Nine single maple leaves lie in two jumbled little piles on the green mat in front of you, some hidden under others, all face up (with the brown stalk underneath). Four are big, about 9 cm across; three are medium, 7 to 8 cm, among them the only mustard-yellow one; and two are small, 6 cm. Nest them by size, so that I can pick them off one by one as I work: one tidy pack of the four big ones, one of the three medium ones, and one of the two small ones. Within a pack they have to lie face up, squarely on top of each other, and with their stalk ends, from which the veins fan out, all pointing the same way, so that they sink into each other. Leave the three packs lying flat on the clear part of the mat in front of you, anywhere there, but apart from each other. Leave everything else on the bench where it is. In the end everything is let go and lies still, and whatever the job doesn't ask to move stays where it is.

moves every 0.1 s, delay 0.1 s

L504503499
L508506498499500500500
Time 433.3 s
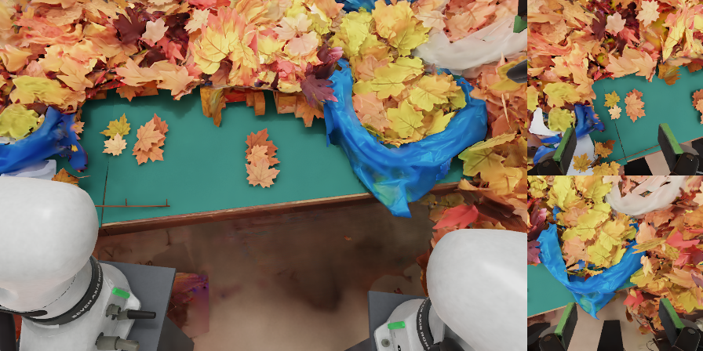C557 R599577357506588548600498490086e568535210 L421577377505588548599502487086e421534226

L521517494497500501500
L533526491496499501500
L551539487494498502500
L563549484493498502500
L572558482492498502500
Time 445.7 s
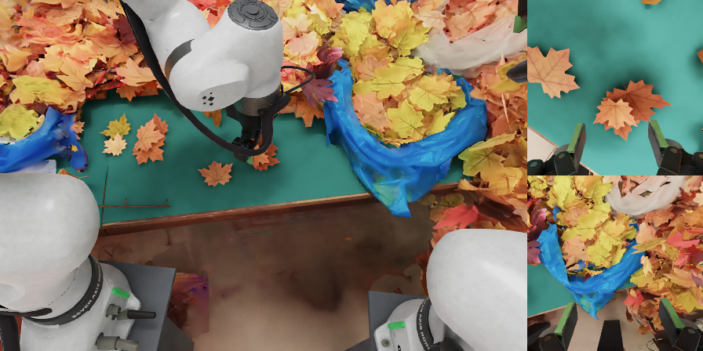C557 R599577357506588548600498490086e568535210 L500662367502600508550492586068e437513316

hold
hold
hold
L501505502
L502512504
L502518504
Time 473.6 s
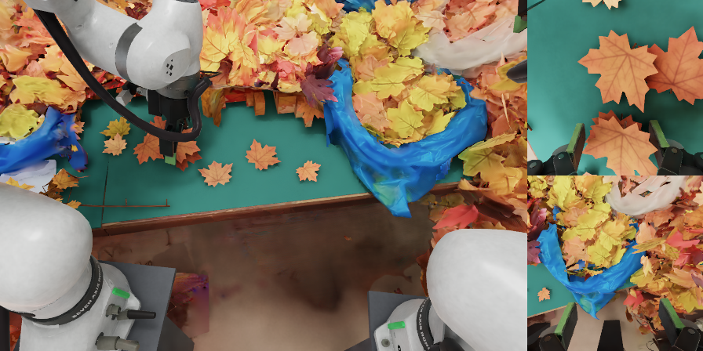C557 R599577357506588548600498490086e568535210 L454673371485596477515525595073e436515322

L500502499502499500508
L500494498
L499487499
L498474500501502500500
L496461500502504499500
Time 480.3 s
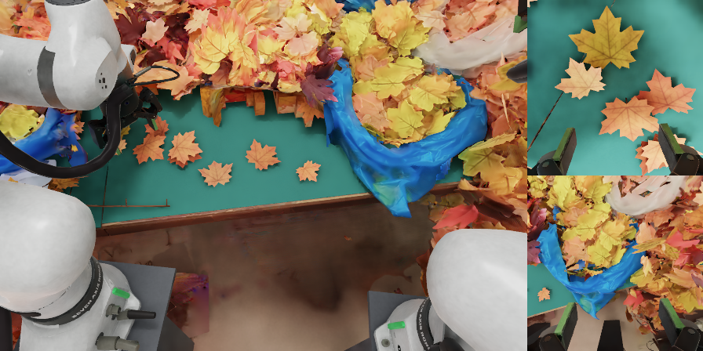C557 R599577357506588548600498490086e568535210 L433666373500600499572501570086e426509307

L506507507503494495500
L508512511505491493500
L511516514506491492500
L509519511506493494500
L506521509505496497500
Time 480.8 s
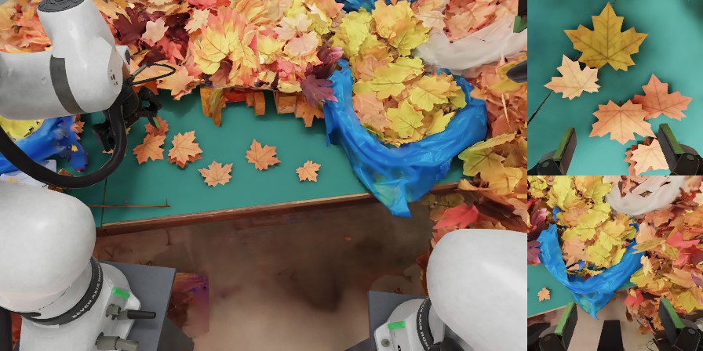C557 R599577357506588548600498490086e568535210 L435668375507600502563494577086e428510311

L501521506503499499500
L497519505
L494515504
L494511502503501501500
L494507502503501501500
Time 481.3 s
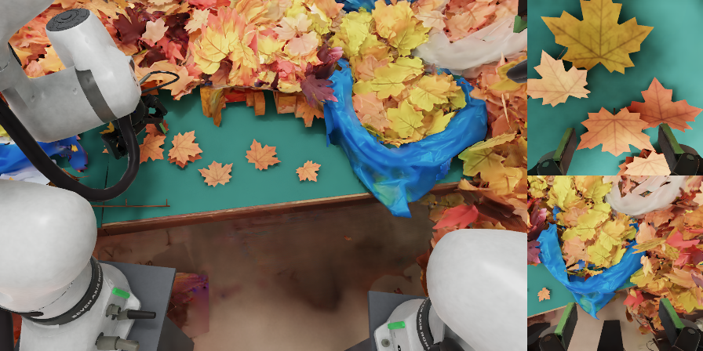C557 R599577357506588548600498490086e568535210 L437675376510599503561491579086e430513319

L494504502503501502500
L494501503503501502500
L494500504503500502500
L494500503503500502500
L494500503503500502500
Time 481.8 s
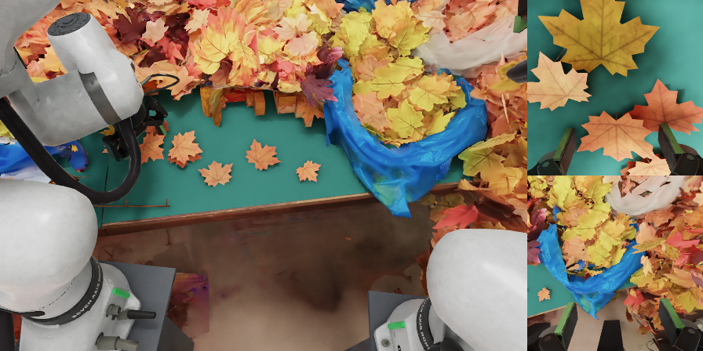C557 R599577357506588548600498490086e568535210 L437676376510599503561491579086e430514322

L495500501503501501500
L497500500
hold
hold
hold
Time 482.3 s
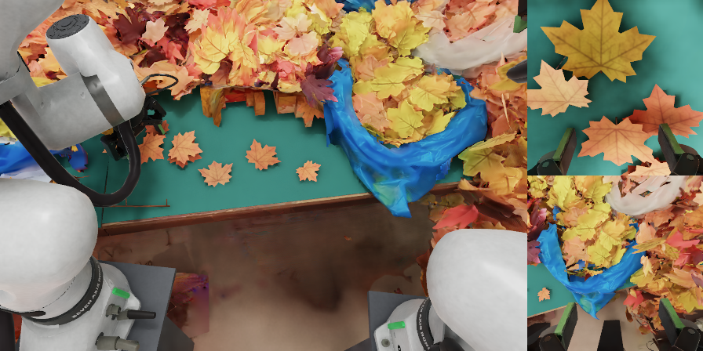C557 R599577357506588548600498490086e568535210 L436676377509599506562490578086e430515322

hold
hold
hold
hold
L500494499
